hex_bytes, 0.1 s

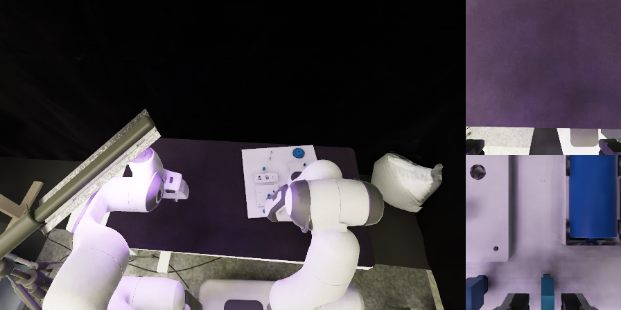R 226 1181 504, 0 100 0, 100 0 6, 23. L -277 911 435, -1 100 0, 100 1 -7, 78. Camera 1215, -2 83 56, 100 3 0

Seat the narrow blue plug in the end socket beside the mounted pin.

8038007FC800800800B39800800800800800800000
